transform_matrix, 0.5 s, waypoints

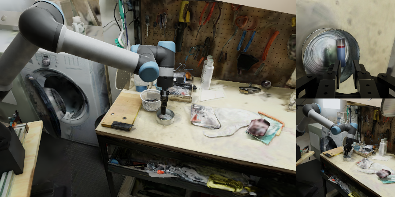R 733 -148 67, -19 -38 -90, -40 -81 43, 17. Camera 391 -807 668, 30 75 -59, 93 -37 0
matrix: 0.899 -0.395 -0.189 0.733 -0.438 -0.814 -0.381 -0.148 -0.003 0.425 -0.905 0.067; gripper: 0.017

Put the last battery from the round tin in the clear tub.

matrix: 0.906 -0.382 -0.182 0.735 -0.423 -0.820 -0.384 -0.162 -0.002 0.425 -0.905 0.030
